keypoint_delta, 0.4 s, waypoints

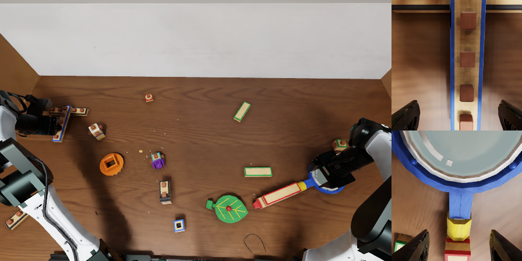R 379 684 205, -22 97 -7, 36 2 -93, 48. L -571 699 413, 0 92 39, 100 2 -4, 63. Camera 754, -2 87 49, 100 2 0

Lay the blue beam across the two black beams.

R500500500498500504502500496 L504537513500501497509504497
